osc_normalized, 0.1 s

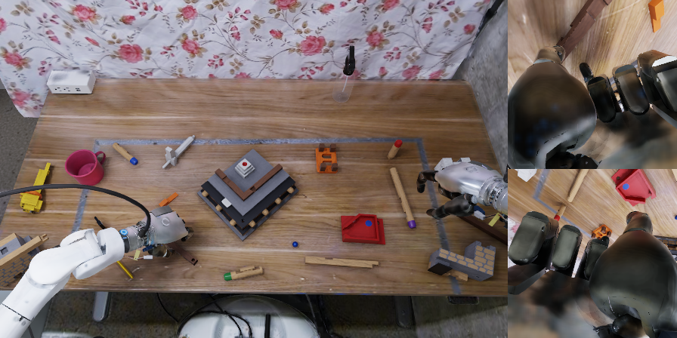R 468 -383 272, -3 26 -96, -99 -11 0, 40, tips 0 -147 240, -1 -199 242, 9 -150 145, 31 -152 139, 49 -153 126. L 432 199 42, 0 0 -100, 83 -55 0, 29, tips -32 153 225, -32 192 224, -17 159 128, 3 163 122, 21 171 111. Camera 109 -12 1041, 49 1 -87, 2 -100 0

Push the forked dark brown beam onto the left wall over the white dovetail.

[0.000, 0.000, 0.000, 0.000, 0.000, 0.000, 0.16, 0.000, 0.000, 0.000, 0.000, 0.000, 0.000, 0.000, 0.000, 0.000, 0.000, 0.000, 0.000, 0.000, 0.000, 0.000, -0.003, -0.006, -0.006, 0.000, 0.000, 0.000, 0.42, 0.000, 0.000, 0.000, 0.000, 0.000, 0.000, 0.000, 0.000, 0.000, 0.000, 0.000, 0.000, 0.000, 0.000, 0.000]
